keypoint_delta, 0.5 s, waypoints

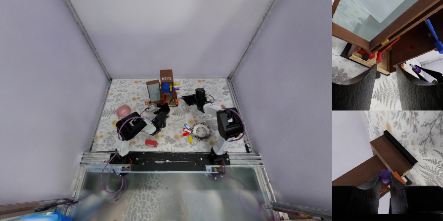R 130 850 622, -34 58 74, 6 80 -60, 18. L -30 851 555, -5 4 100, 68 -73 6, 40. Camera 957, -2 86 51, 100 2 0

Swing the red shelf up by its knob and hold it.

R489482510497492500494466525 L499513500501503502493508498
